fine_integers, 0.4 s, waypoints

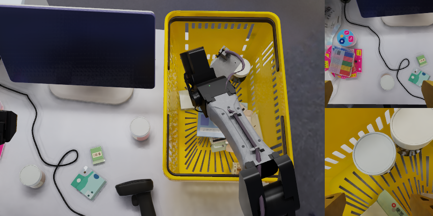R 515 -120 88, 56 -17 -81, -50 -85 -16, 63. L 275 350 316, 46 1 -89, 0 -100 -1, 94. Camera 64 -38 1088, 33 4 -94, 12 -99 0
51473,-12022,8807,28632,-8473,9562,6271,27456,34993,31560,-30449,30,-7476,9400

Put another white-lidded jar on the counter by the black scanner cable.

56343,-13740,5760,27698,-9949,10525,6174,27452,34993,31581,-30445,33,-7486,9400
